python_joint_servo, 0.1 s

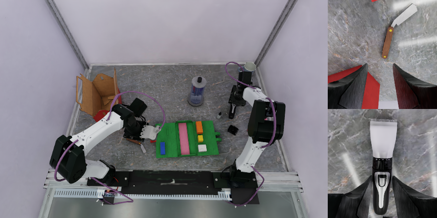R joints -8 109 72 -25 5 9, 416 -368 40, 45 -15 -88, -31 -95 1, 33. L joints -34 79 56 -61 7 70, 203 183 93, 2 -16 -99, -97 24 -6, 41. Camera -153 -5 970, 50 4 -87, 2 -100 -4
right.servo_j([-0.137, 1.905, 1.253, -0.433, 0.096, 0.161])
right.gripper.move(0.033)
left.servo_j([-0.589, 1.379, 0.984, -1.058, 0.122, 1.225])
left.gripper.move(0.041)

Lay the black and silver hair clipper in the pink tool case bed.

right.servo_j([-0.136, 1.922, 1.244, -0.425, 0.096, 0.160])
right.gripper.move(0.000)
left.servo_j([-0.626, 1.435, 0.995, -1.103, 0.132, 1.302])
